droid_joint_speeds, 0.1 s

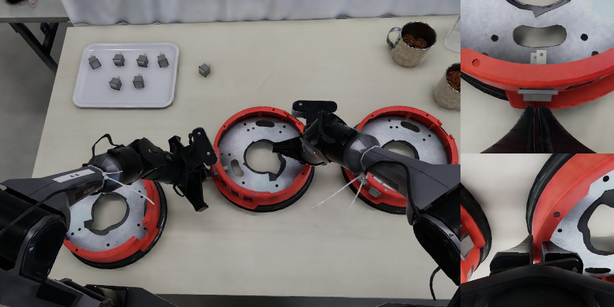R joints 36 110 -64 -16 37 49, 332 -100 63, 25 -2 -97, 3 100 -1, 8. L joints -21 98 -39 -51 24 89, 276 121 56, 21 -41 -89, -90 -44 -2, 3. Camera 0 1 853, 38 8 -92, 6 -100 -7

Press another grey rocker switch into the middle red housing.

[-0.01, 0.00, 0.01, 0.00, -0.01, -0.01, 1.00, 0.00, 0.01, -0.01, 0.05, 0.00, -0.02, 0.98]
